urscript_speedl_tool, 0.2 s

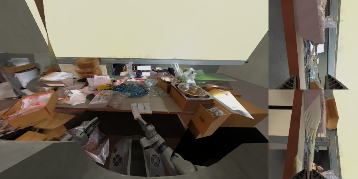R 39 529 421, -52 1 85, -1 -100 0, 4. L -300 524 392, 34 0 94, 0 -100 0, 38. Base. Camera 564, 0 51 86, 100 0 0

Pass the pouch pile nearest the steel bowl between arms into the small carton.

speedl(in_tool([0.144, 0.014, 0.037, -0.01, 0.25, 0.01]), a=5) # right
rq_move(251) # right
speedl(in_tool([0.000, 0.000, 0.000, 0.00, 0.00, 0.00]), a=5) # left
rq_move(171) # left
set_base([0.000, 0.000, 0.00])
